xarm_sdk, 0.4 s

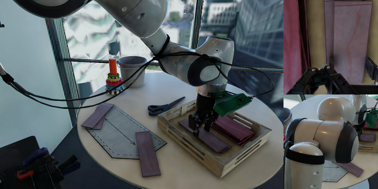R 701 -165 20, -2 -2 -100, -99 12 1, 55. Camera 202 -431 463, 54 69 -47, 78 -62 -1
arm.set_servo_cartesian([700.7, -164.9, 20.0, 179.2, -1.0, -97.0])
arm.set_gripper_position(532)

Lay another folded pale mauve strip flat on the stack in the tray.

arm.set_servo_cartesian([709.7, -170.4, 20.5, 179.8, -0.1, -95.6])
arm.set_gripper_position(373)
